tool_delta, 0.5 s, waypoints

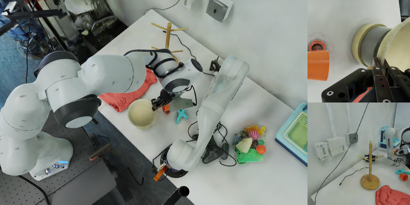R 6 979 363, -48 85 -22, -77 -53 -36, 7. Camera 1093, 0 93 37, 100 0 0

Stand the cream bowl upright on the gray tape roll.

R500498505501500501528
